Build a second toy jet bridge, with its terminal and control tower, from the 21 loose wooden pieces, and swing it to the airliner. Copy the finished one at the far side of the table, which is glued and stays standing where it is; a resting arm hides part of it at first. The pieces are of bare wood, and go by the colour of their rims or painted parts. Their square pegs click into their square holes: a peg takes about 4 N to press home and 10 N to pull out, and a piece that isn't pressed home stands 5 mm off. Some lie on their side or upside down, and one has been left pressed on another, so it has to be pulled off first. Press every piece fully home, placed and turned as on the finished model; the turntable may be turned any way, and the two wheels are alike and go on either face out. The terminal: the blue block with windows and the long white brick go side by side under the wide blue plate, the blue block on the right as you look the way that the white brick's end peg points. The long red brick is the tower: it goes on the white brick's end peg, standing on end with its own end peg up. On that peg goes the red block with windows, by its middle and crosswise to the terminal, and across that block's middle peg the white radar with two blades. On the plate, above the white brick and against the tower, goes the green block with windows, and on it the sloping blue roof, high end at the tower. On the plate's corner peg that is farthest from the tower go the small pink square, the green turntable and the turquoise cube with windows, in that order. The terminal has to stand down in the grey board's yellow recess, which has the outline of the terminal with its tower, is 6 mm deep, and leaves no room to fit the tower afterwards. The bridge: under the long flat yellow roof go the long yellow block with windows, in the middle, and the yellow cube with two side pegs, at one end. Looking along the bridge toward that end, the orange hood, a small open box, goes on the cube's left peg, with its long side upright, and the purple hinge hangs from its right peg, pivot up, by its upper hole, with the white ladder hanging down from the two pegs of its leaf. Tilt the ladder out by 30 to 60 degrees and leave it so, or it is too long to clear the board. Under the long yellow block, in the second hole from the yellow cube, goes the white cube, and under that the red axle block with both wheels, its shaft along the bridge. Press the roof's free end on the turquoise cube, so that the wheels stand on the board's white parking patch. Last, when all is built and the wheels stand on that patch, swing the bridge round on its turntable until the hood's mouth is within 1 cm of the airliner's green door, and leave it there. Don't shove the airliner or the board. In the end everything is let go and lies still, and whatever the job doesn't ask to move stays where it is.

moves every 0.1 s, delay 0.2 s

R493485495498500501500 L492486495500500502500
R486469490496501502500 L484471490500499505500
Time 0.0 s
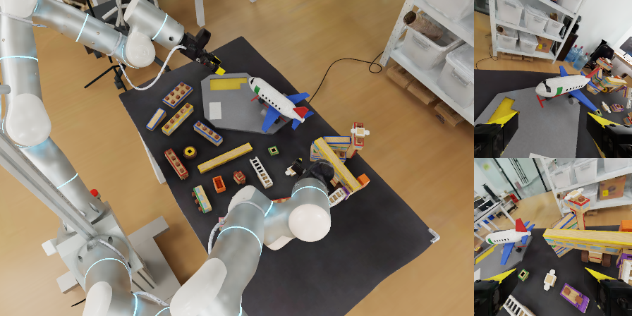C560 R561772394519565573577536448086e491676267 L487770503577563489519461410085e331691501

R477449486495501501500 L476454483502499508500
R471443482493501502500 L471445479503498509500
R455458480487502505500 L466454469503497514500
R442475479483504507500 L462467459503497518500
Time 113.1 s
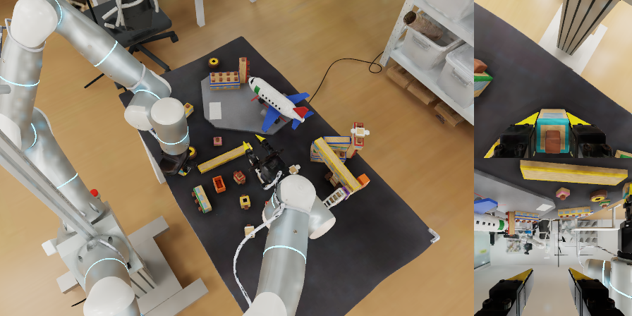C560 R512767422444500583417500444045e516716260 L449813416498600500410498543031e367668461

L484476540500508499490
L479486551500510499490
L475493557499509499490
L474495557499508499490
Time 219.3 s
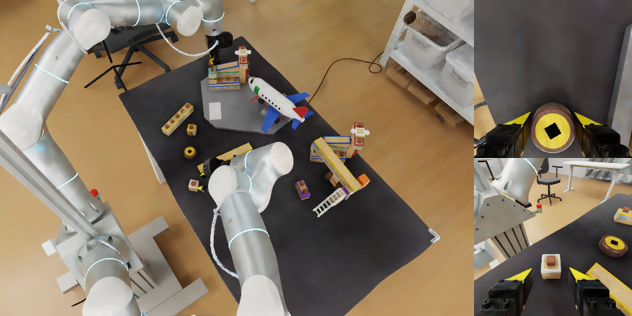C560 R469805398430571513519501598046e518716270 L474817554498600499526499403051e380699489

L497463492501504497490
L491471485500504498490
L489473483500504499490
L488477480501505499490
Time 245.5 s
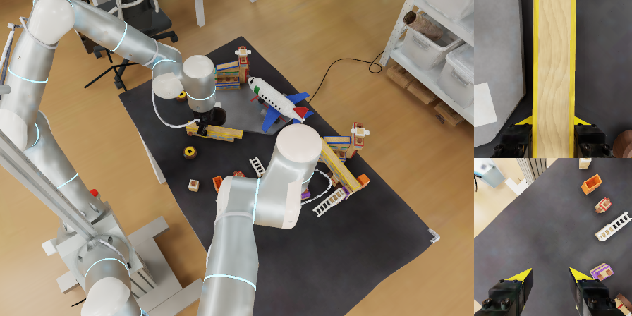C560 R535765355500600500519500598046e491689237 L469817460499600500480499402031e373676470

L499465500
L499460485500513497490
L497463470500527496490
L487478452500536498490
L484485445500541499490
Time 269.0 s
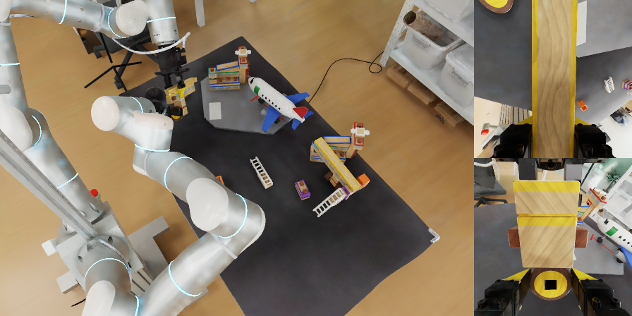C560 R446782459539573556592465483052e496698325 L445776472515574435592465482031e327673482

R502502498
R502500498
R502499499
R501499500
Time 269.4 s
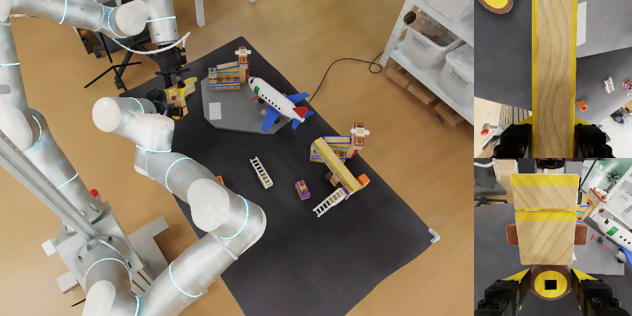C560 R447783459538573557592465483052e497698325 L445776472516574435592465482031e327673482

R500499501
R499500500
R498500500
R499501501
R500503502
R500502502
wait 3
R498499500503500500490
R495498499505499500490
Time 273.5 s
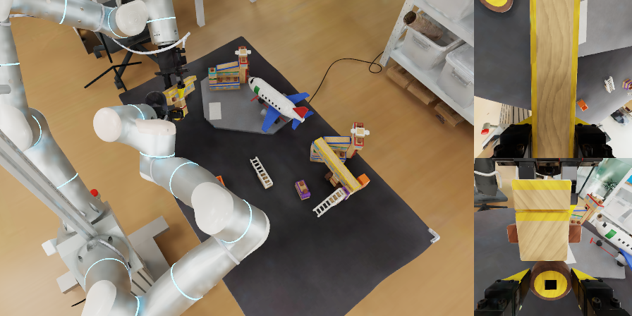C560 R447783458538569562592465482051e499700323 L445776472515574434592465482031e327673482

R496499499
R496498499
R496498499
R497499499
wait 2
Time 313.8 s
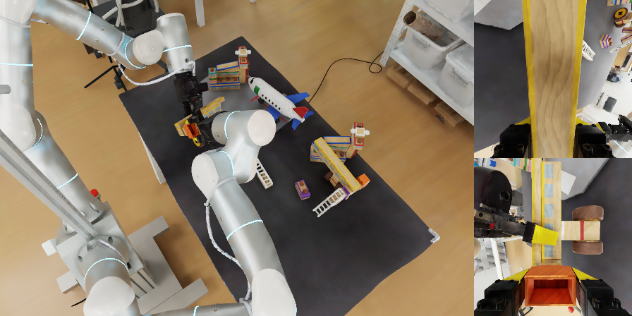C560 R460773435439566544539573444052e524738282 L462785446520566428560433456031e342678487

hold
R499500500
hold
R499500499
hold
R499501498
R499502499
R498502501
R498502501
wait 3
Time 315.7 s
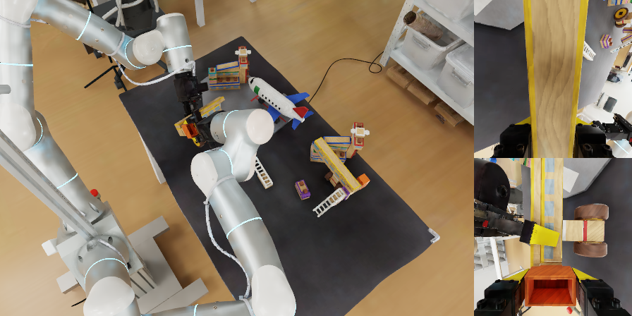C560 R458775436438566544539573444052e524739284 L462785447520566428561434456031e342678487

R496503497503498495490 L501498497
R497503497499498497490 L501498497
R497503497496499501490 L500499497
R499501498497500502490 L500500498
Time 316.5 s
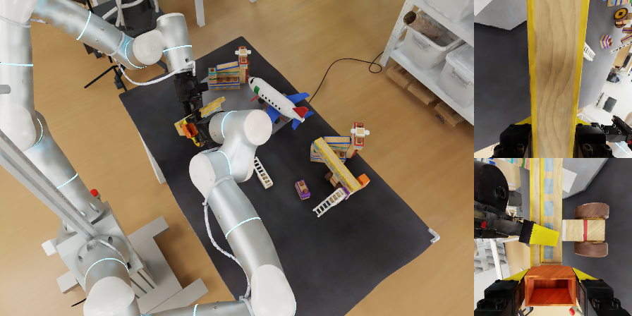C560 R458775436440566545538573443052e524738284 L462785447520566428560434456031e342678487

R502499499 L498502501
R502499499 L498502501
R502499499 L498503501
R502499499 L498503501
R502499499 L498502501
R502499500 L498502501
R502499500 L498502501
R502499500 L498502501
R502499500 L499502501
R502499500 L499502501
R502499500 L499502501
R502499500 L499502501
R502499500 L499502501
R502499500 L499502501
R501500500500500500516 L499501501
R500501500500500500516 L500500500
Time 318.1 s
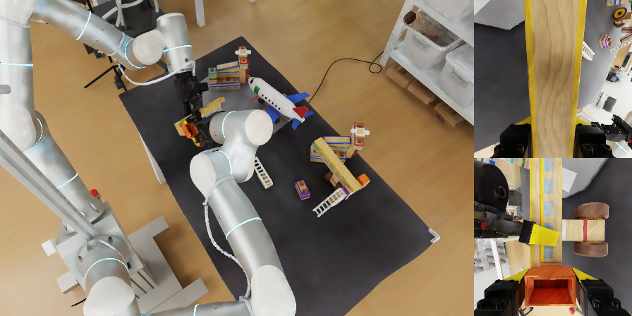C560 R458774436439566544538573443052e524738284 L462785446520566428560433456031e342678487

R507493494500500500514
R515485489
R522477487
R524475488
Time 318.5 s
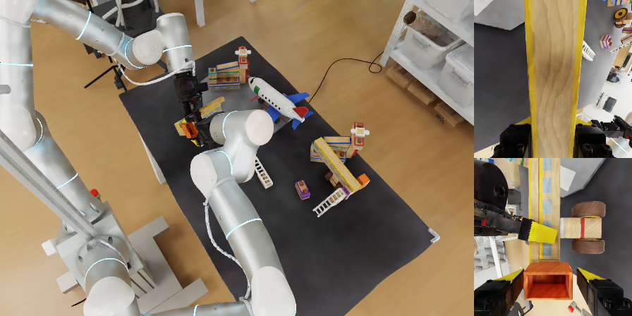C560 R459774434439566543539573443067e524738283 L462785447520566428560433456031e342678487

R515484493
R508492498
hold
hold
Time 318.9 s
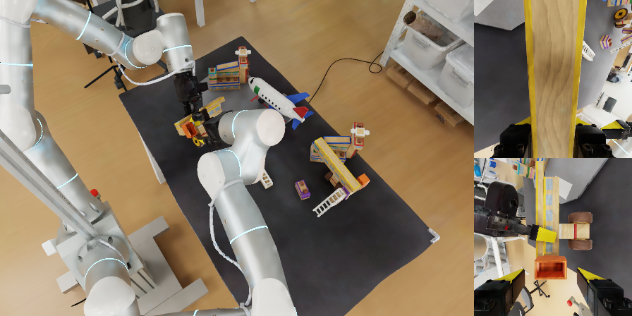C560 R466766430439566544538573444067e523736277 L462785447520566428560433456031e342678487

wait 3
R512488492500500500478
R523475483500500500478
R542488483504492488488
R553510484507483476500
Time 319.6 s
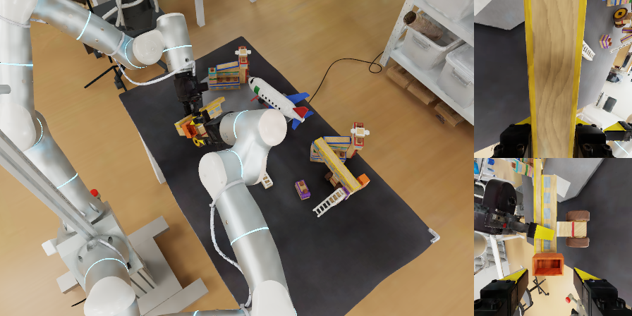C560 R469764427438566542539572443047e523735275 L462785447520566428560433456031e342678487

R556528486505478472500
R554534486503475471500
R553537487501473472500
R552539487499472473500
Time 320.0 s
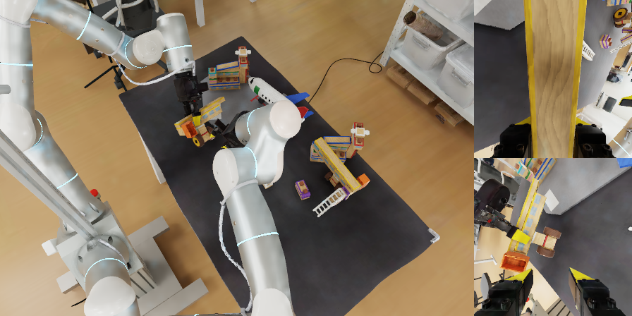C560 R490772419455584531579553470046e523732273 L462785446520566428560433456031e342678487

R552539487497471475500e498489513
R551540486495469476500e498490513
R553540485492469477500
R552541485490468478500
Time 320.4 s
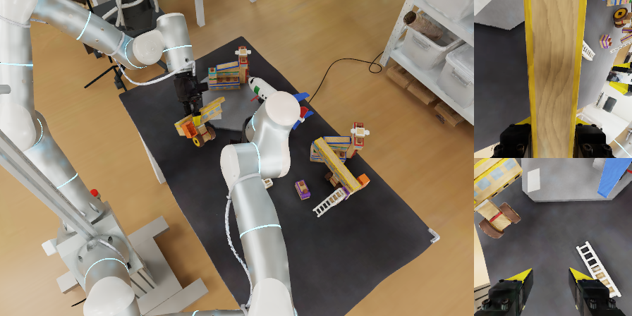C560 R508786414476596517597523507046e522730276 L462785446520566428560433456031e342678487

R535537491492478486500
R519534494494488493500
R509520497497495497500
R503509499
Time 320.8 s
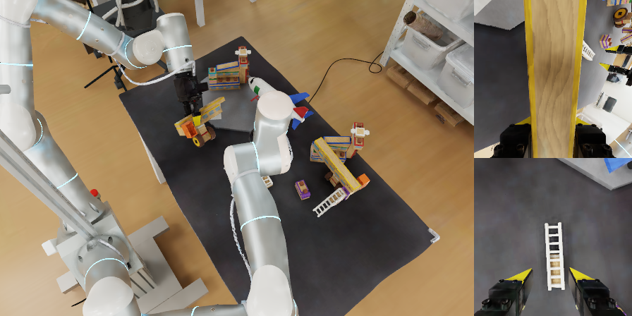C560 R526801408499600501590501544046e522729281 L462785446520566428560433456031e342678487

hold
hold
hold
hold
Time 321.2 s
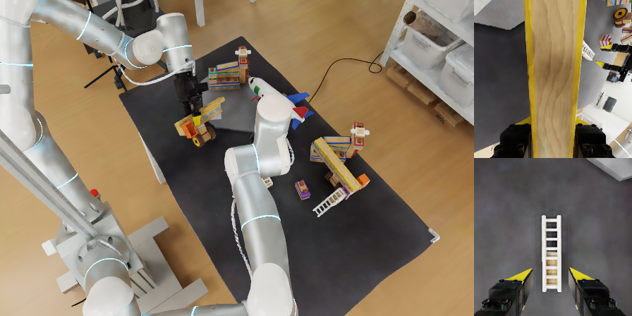C560 R527803408499600500589501545046e522730281 L462785446520566428560433456031e342678487

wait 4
R499513500
R499527500
R497535497
R497534495
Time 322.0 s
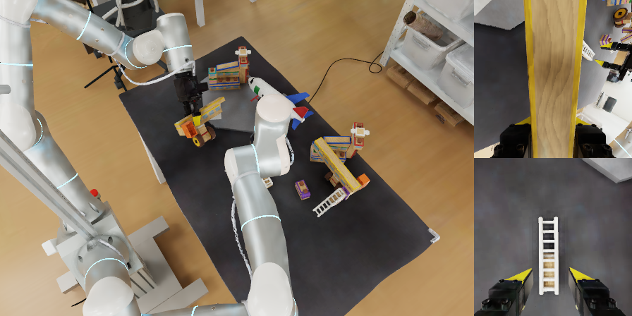C560 R528806409500600501589499545046e523732282 L462785446520566428560433456031e342678487

R498521497
R498511497
R499504499500500500460
R499502499500500500460
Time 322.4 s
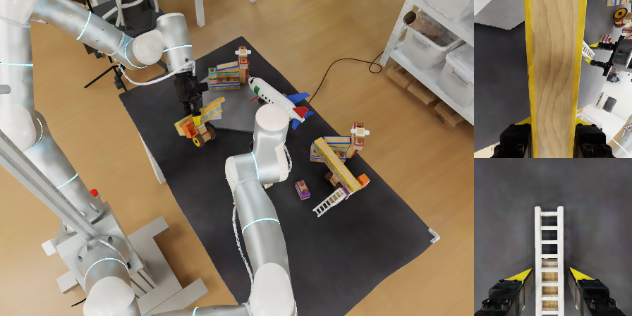C560 R527815408499600500589501545046e523735282 L462785446520566428560433456031e342678487

R499502498500500500468
R499501498500500500469
R499502498499500500469
R500502498499500500469
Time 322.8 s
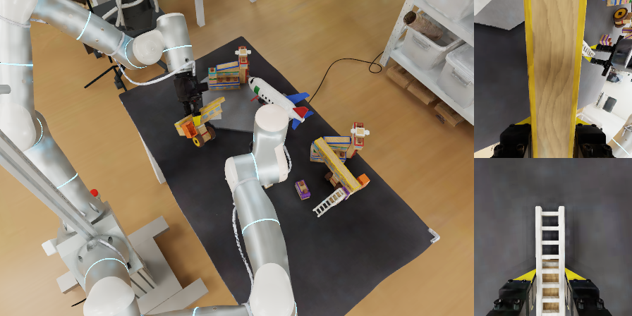C560 R527815408500600500589500545031e523735282 L462785446520566428560433456031e342678487

R500501499
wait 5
R500483499
R500466499
R517457493502502499490
R535457485503504499490
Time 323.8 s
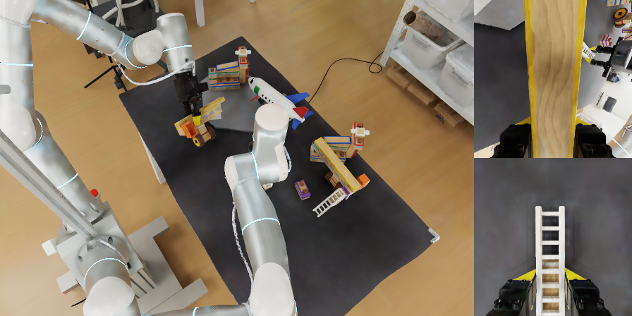C560 R526812406499600497590503545031e523733280 L462785446520566428560433456031e342678487

R551470470502507499490
R559480463502508499490
R550487467501507499490
R539489474501506500490e495488480
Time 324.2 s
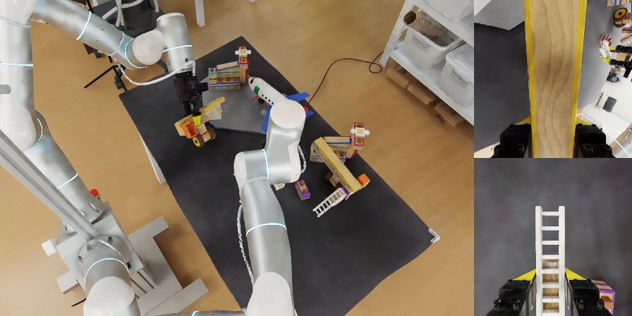C560 R542801397499600499592501540031e522728274 L462785446520566428560433456031e342678487

R530489480501504500490e495488485
R533489480501505499490
R524501487501504499490
R516514491
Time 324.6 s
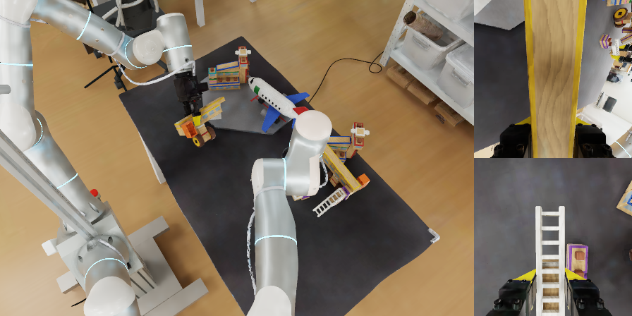C560 R554799388499600499594501534031e521726267 L462785446520566428560433456031e342678487

R507513496
R502505499
R501498503
R501496503
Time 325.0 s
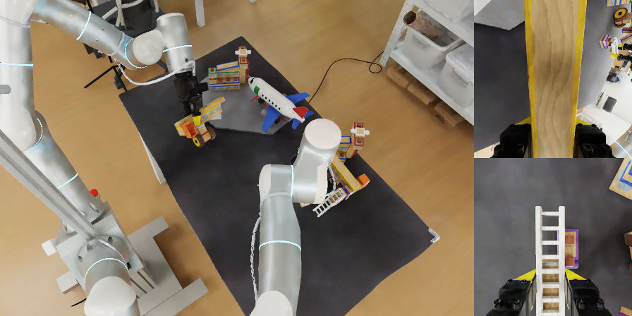C560 R558803385499600499595502531031e520727265 L462785446520566428560433456031e342678487

R500497502
R500497501
hold
hold
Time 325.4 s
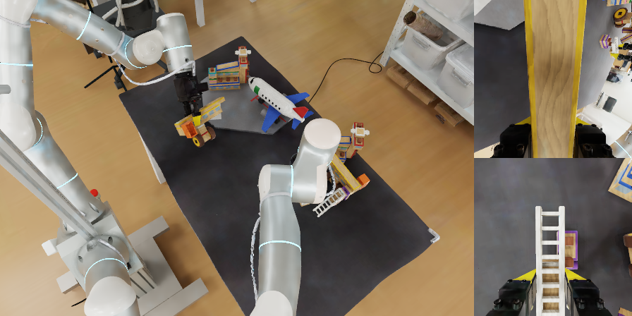C560 R558803385499600499595501532031e521727265 L462785446520566428560433456031e342678487

hold
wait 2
R503501512
R506502523
R507503530
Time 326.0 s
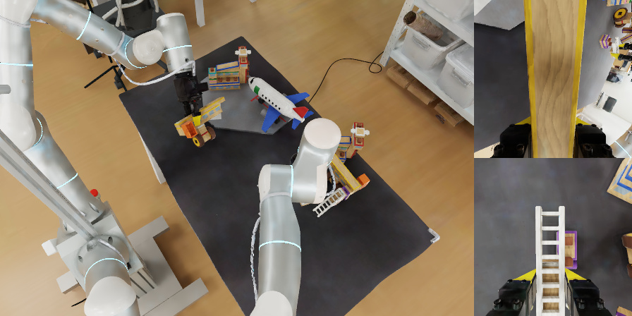C560 R559802386500600500595500532031e521727267 L462785446520566428560433456031e342678487

R506504531
R504504519
R501504508
R501504500
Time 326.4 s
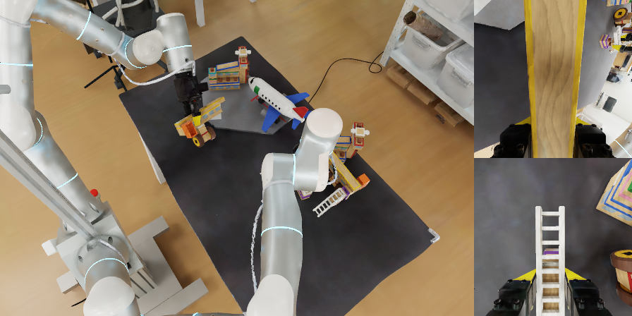C560 R561803397500600500595500532031e522729275 L462785446520566428560433456031e342678487

R501503500
R500503500
R500503500
R500502500
R500502499
R500503499
R500503499
R500503499
R500503499
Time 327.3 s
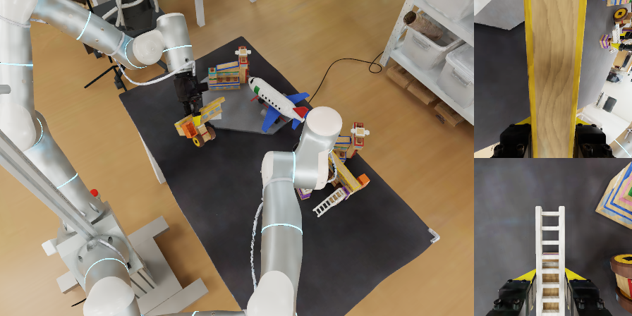C560 R561804397500600500595500532031e522729276 L462785446520566428560433456031e342678487

R500502500
hold
R500501500
R500500501
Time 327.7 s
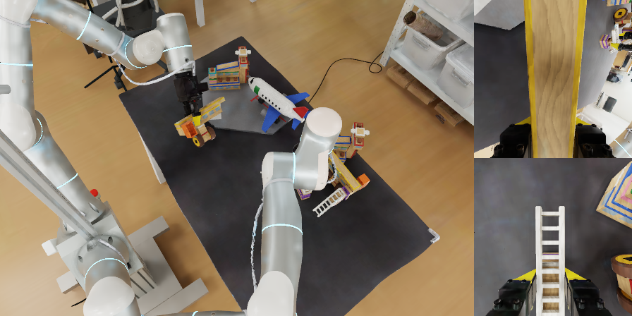C560 R561805397500600500595500532031e522730276 L462785446520566428560433456031e342678487

R499500500
hold
hold
R500499499
R500501499
R500502500
R500502500
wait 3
R500504499
R499507498
R498511497
R498513497499500501490
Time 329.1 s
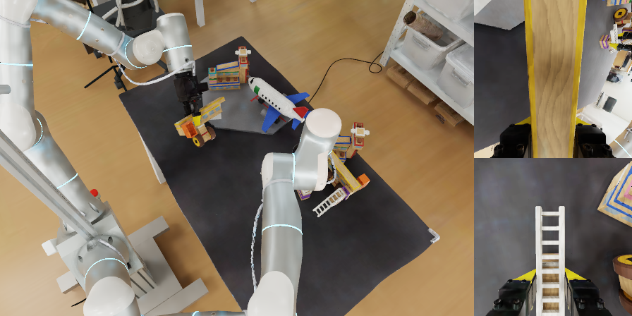C560 R561806397500600500595500532031e522730276 L462785446520566428560433456031e342678487

R498511497
R498508497
R498508497
R498508497
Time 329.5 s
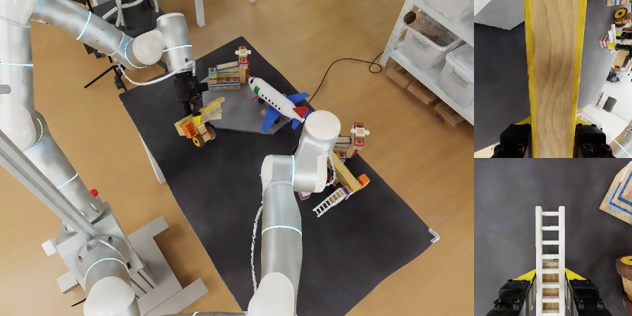C560 R561807397500600500595500532031e522731276 L462785446520566428560433456031e342678487

R499503498
R500499500499500500490
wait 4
R500481499 L501498502498494508490
R500461500 L503496503496488515490
R485449511506485497490 L507493506495483520490
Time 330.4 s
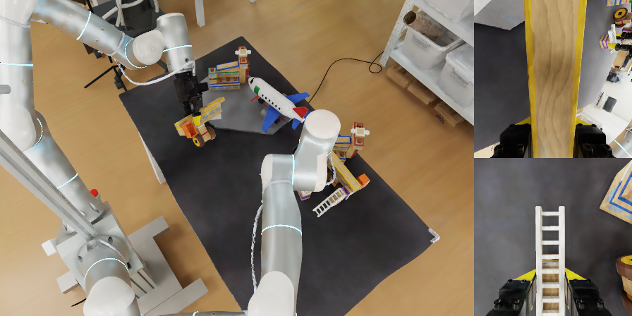C560 R560807395499600498595501532031e522729276 L462785446519566427565436459031e342677487

R469448521511470493490 L507492507495480524490
R451458523511461490490 L508491508495480524490
R444467522510457488490 L508491508495480524490
R441470522509456486490 L508491508495479525490
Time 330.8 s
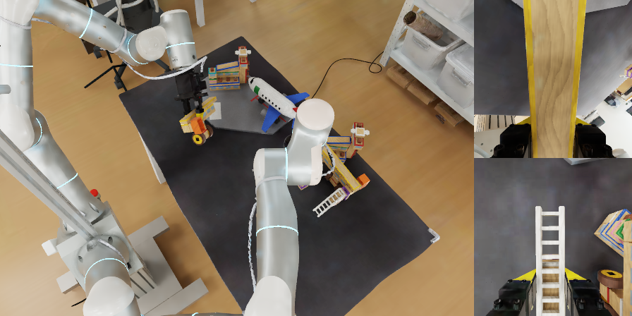C560 R552789402506599510577489562031e521725272 L464781448517566427591461487031e345676485

R441471521508457484490e495489483 L508491508496479525490
R441470521506458482490e494486488 L508491507496479525490
R443471519505459480490 L508491507496479525490
R442470522504459478490 L508492507496479525490
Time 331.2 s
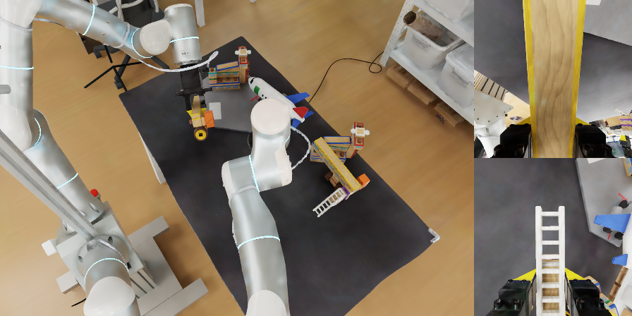C560 R531777411517595528521469593031e519722266 L467778451515566427598500521031e348674481

R442470522503460476490 L508492508496480525490
R441470523502461474490 L508491508496480525490
R440470523501462473490 L509491509497479525490
R441471522500463472490 L508492508497479525490
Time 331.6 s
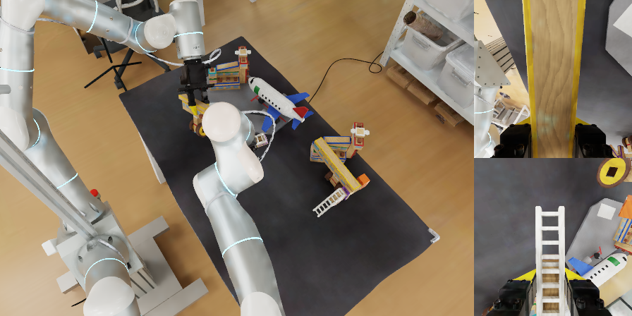C560 R514767420526587542464468588031e518719266 L469775452513566426582534545031e351672478

R441472523499464470490e494479518 L508492507497479525490
R441472523498467468490e492475523 L506494506498484520490
R443472522497468466490 L505495506499489514490
R468493523499481480490 L503497504500494507490
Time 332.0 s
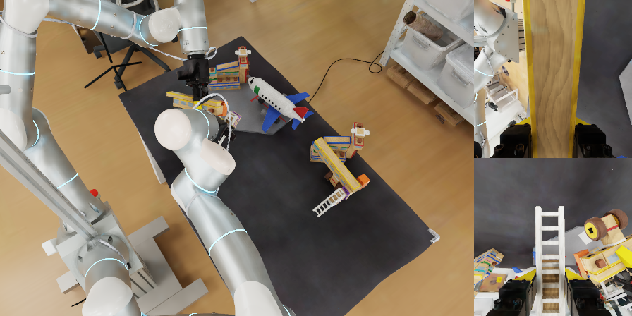C560 R490753430536572560413501550031e517714273 L472771455511566426543564564031e355671475

R495515524500495495490 L502499502
R509520515
R504508507
R498498502
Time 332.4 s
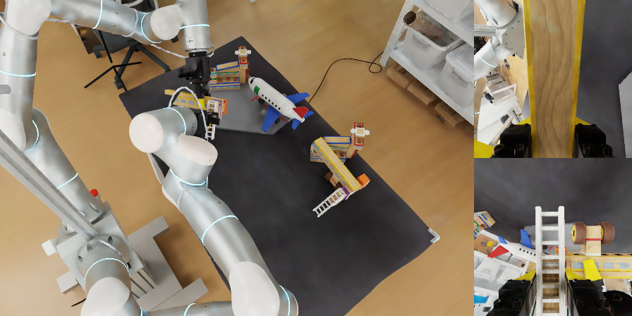C560 R484754438538567564408518536031e517712280 L473770456510567426536566565031e356670473

R498497501
R498497501
R498498501
R499498500
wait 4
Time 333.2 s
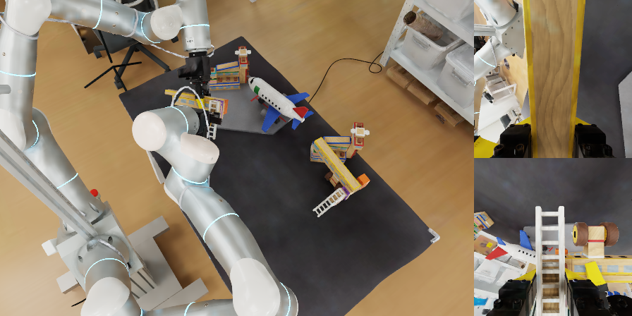C560 R483754438538567564408518536031e517713282 L473770456511567426536566566031e356670473

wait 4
R488511498501499501490
R477521497
R482523497
R493515500
R501506502
R502504502
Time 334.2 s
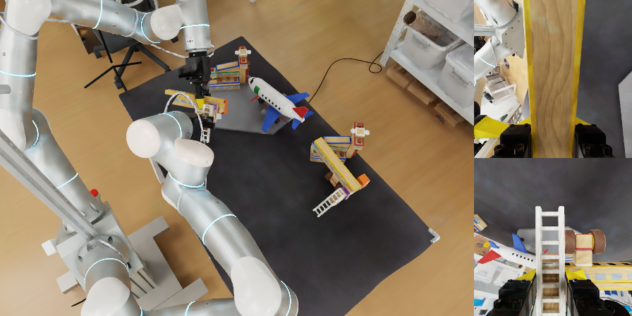C560 R478758438536566566408517535031e518714283 L473770456511567426536566566031e356670473

R502503501
R501502501
R502503501
R502503501
R502503500
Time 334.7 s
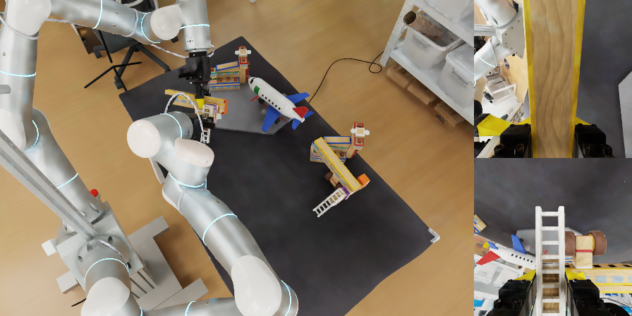C560 R478759438536566566408517535031e518714283 L473770456511567426536566566031e356670473

R503503500499501501490
R503503500
R502501501
hold
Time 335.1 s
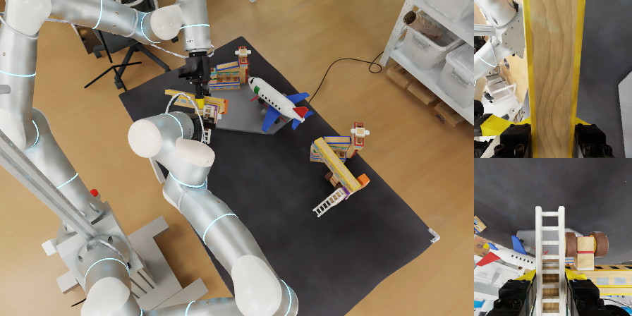C560 R479760438536567565408516535031e518715284 L473770456511567427536566566031e356670473

R500501501
hold
R500502500
R500502499
R500502499
R501503500
R501503501
R501502501
R502502500
hold
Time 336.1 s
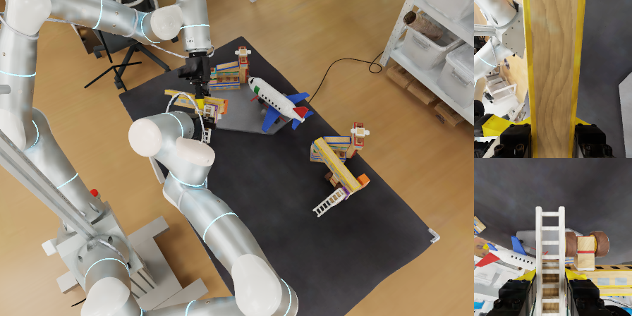C560 R479761439536567565408516535031e518715284 L473770456510567426536567565031e356670473

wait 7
R501502501
R502503502499500500490 L500500500
R503505503498500498490 L500499499
R504505504498500497490 L500499498
R503504503499502501490 L500498497
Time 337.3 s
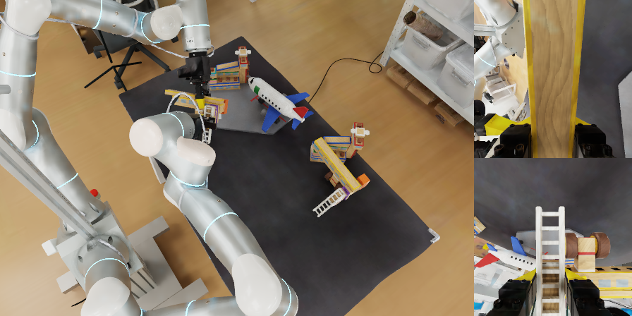C560 R479761439536567564408517535031e518715284 L473770456511567427536566566031e356670473

R503504502500504506490 L500498496
R504503501499500503490 L500498496
R505502500499495498490 L500498496
R504502500501499499490 L500498496
